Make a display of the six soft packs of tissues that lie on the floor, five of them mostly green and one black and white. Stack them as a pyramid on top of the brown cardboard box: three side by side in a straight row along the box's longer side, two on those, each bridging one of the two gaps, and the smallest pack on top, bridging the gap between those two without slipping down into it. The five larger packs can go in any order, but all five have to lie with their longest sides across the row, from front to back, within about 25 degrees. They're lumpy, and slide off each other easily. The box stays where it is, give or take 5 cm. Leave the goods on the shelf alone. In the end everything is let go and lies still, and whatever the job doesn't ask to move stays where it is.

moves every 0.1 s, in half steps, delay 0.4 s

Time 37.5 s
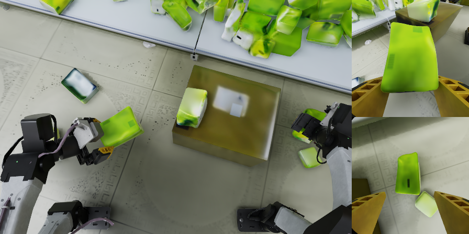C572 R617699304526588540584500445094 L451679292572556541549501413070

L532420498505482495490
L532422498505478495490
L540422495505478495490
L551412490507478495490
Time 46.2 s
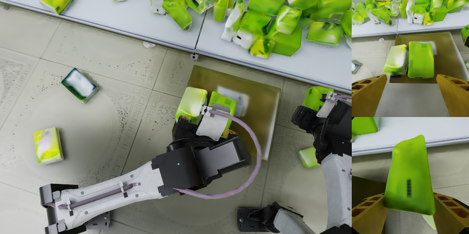C572 R611686314525575561592500462070 L520655294518566573595506471093

R472404501517504495490 L450506493493500493500
R461412489513504495490 L446514492493500495500
R448412481511502496490 L434520494491500498500
R464416491515504495490 L454514494493502495500
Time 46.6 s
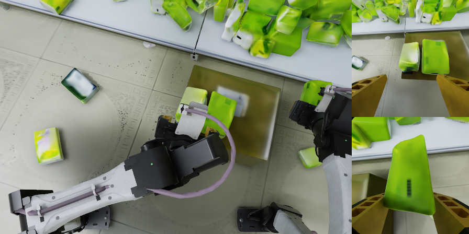C572 R604676314524575561593499464070 L508655295516566573596505474093

R465422486516506497490 L454514494493502495500
R457434476512506498490 L450520495491502496500
R445434468512504498490 L436528496489500498500
R463434478516506497490 L457518496493502495500
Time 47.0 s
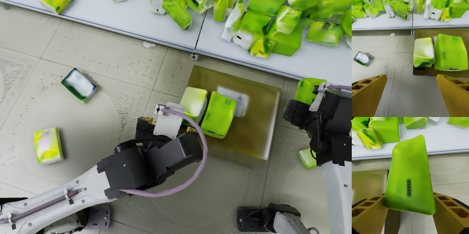C572 R595669312523576561594499466069 L495656295514567573597505477093

R465440476518506497490 L458518494493502495500
R460450469514506497490 L452524493491500496500
R447454459512504500490 L440530495491498496500
R464454472514508501490 L458522496493502495500
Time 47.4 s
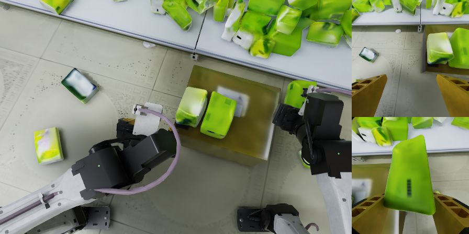C572 R585665307521576561595498469069 L483659295511569571598505480093

R467456474516508501490 L460522495493502495500
R463462468516508501490 L454528494491502498500
R452466460514504501490 L442532495489500498500
R470466473517508503490 L460522495493502495500
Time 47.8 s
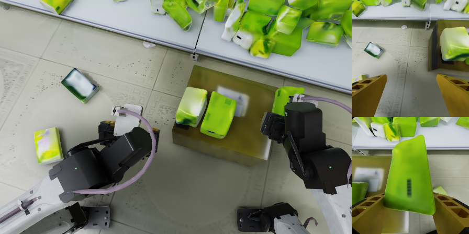C572 R575663301520576561596497473069 L471662295508571570599504484093

R471472475517508503490 L462524495493502495500
R466480470515506503490 L456530494491500496500
R456488463513504504490 L442534495491498496500
R471486477513508504490 L463526497493502495500
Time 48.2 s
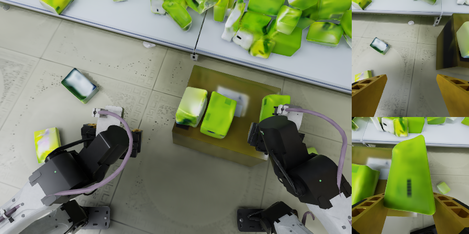C572 R567663295518576562597496477069 L460666295505572569599505488093

R482496493509510504490 L464526495493504495500
R489508506505510503490 L460530495491502496500
R487518508500506502490 L446534494491500496500
R489516508500502500490 L467526496493504495500
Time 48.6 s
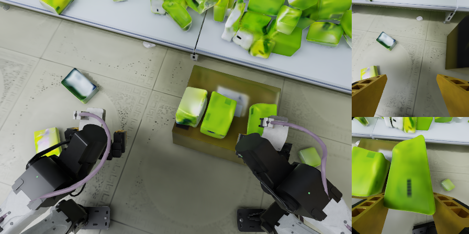C572 R557663288514575564598497482069 L447670294501574568600504495093

R491516508496502499490 L469528496493506495500
R492516512494502501490 L463530497493504493500
R491520516492502501490 L448536496493500493500
R494516511 L469526500495504493500
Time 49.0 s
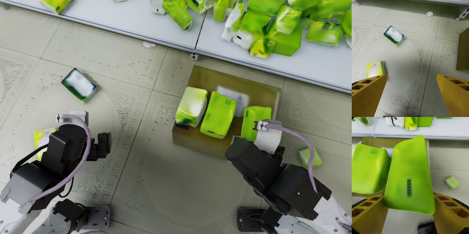C572 R554666287514576564598499480069 L435674293496575566600504501093

R500512510 L471526499495506493500
R502506510498500498490 L465530498495504493500
R504504509 L453536497495502493500
R505504507 L474524501497506493500
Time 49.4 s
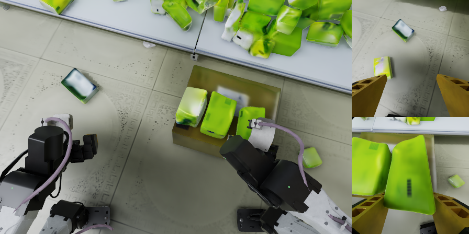C572 R551669288513578561598500480069 L423679291491577563599505509093

R505500507 L476524501497506493500
R507498507 L467528500499504492500
R507496507 L451536497497498493500
R505496507 L470528502499504492500
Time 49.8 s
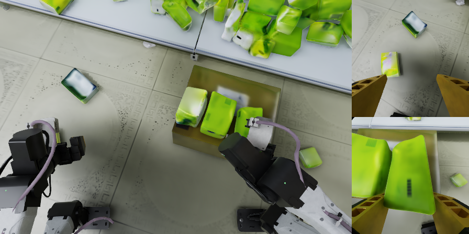C572 R550671289512580559598500480069 L412684289486579559598505517093

R505496507 L470528504500504492500
R505496507 L464538501500500490500
R505496505 L455546496498496490500
R503494504 L469538500498500490500
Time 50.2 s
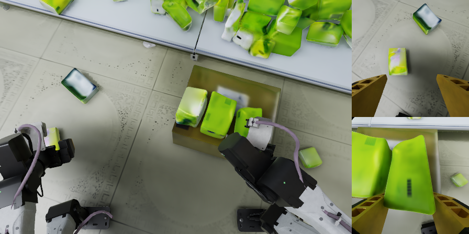C572 R550672289512580559598500480069 L402688287481580556597506525093

R503496504 L480536504500502492500
R503496504 L485534505502504491500
R502496502 L488536502502502491500
R500496502 L493530505502504491500
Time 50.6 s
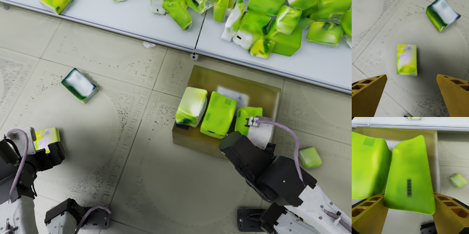C572 R551672289513580559598499480069 L393694284477582553594506532093

L502526510504506491500
L509524515504508491500
L513524514504508491500
L513522514504508491500
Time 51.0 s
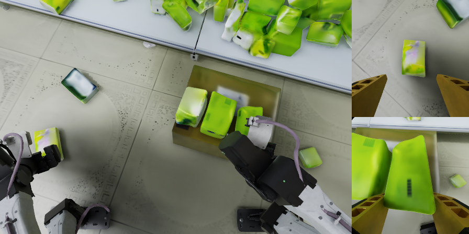C572 R551672290513580559598499480069 L388699283475582551593506536093

L513516514504506491500
L513516514504506491500
L511516514504506491500
L513516514504506491500
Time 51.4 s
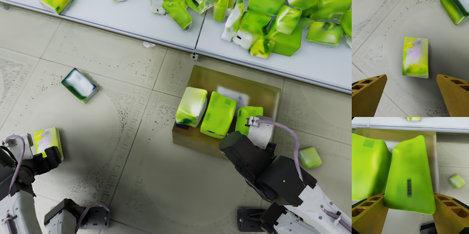C572 R551672290513579559598498480069 L387704282475583551593506536093

L513510514504506491500
L513506514504506491500
L511502514505506493500
L511502514507506493500
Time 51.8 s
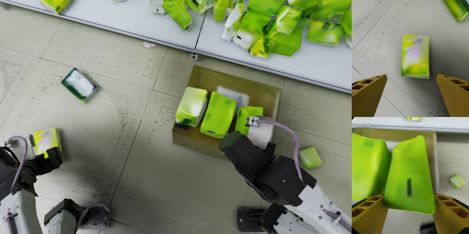C572 R551672290514579559598498480069 L387706282476583550593506536093

L511502516507506493500
L512502512505506493500
L509502506503504493500
L505500505
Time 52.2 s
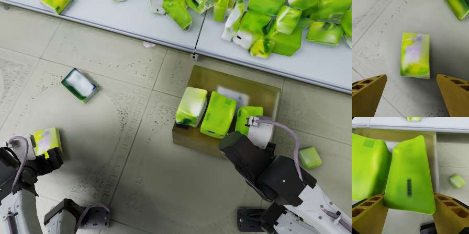C572 R551671290513579559598498480069 L387707282476583550593505535093

L503500504
hold
hold
hold
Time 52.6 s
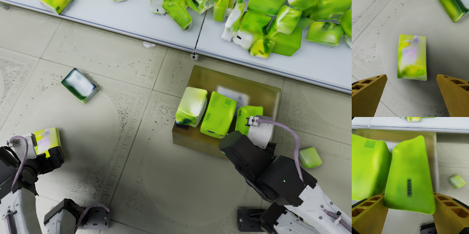C572 R551671290513579560598499480069 L388707283480583552594502533093

R500506500 L498514500498502502500
R500512500 L496530503498506502500
R500512500498500500514 L500556498498506500500
R503512495496500499511 L505574495496506499500
R505514495496500499509 L506566491495504497500
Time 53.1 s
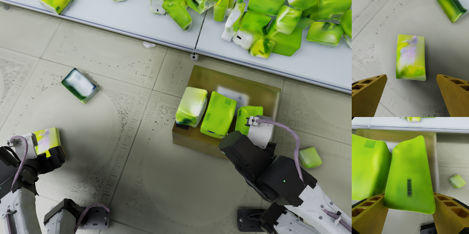C572 R551671290513579560598499480069 L388707284481582553594501533093

R505512495 L508554490495502497500
R505500495 L503532493
R503486495 L503522495
R501464496 L501512496
